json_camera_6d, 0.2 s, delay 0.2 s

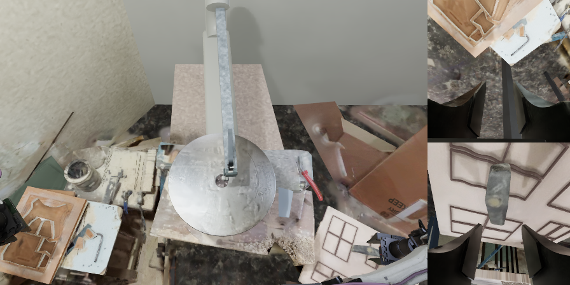R 599 409 1057, -4 45 89, -16 88 -46, 57. L -570 264 823, -16 26 95, 79 -54 28, 40. Camera 1184, 1 -45 -89
{"right": {"position": [0.599, 0.409, 1.057], "rotation": [0.986, 0.163, -0.034, -0.161, 0.876, -0.456], "gripper": 0.057}, "left": {"position": [-0.570, 0.264, 0.823], "rotation": [-0.590, -0.799, 0.118, 0.792, -0.544, 0.278], "gripper": 0.040}}

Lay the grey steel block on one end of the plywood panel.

{"right": {"position": [0.609, 0.419, 1.084], "rotation": [0.989, 0.138, -0.046, -0.144, 0.883, -0.446], "gripper": 0.058}, "left": {"position": [-0.570, 0.264, 0.823], "rotation": [-0.590, -0.799, 0.118, 0.792, -0.544, 0.278], "gripper": 0.040}}
